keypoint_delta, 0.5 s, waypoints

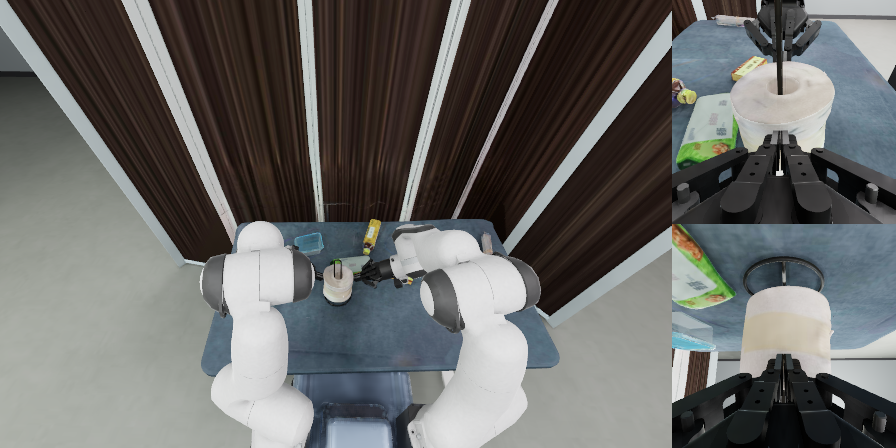R 88 984 593, -86 50 2, -2 -1 -100, 1. L -62 981 595, 86 51 -1, -1 0 -100, 1. Camera 1120, 0 75 67, 100 0 0

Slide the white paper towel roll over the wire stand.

R489528503498498495499499504 L513531503500499502500498493
